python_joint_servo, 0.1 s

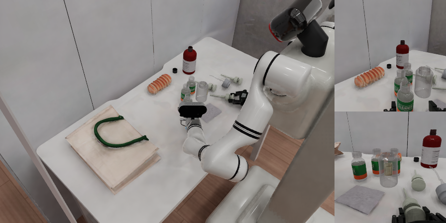R joints 28 117 -49 63 138 94 -202, 271 -142 24, 87 32 -38, 35 -94 0, 38. L joints 2 -94 136 76 6 26 -30, 334 110 104, 65 -67 -36, -72 -69 -1, 61. Camera -168 789 974, 47 -50 -73, -73 -68 0
right.servo_j([0.497, 2.041, -0.850, 1.095, 2.415, 1.641, -3.527])
right.gripper.move(0.038)
left.servo_j([0.040, -1.634, 2.370, 1.335, 0.099, 0.456, -0.529])
left.gripper.move(0.061)

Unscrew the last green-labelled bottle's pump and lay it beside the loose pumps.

right.servo_j([0.497, 2.036, -0.844, 1.102, 2.419, 1.638, -3.532])
right.gripper.move(0.034)
left.gripper.move(0.063)
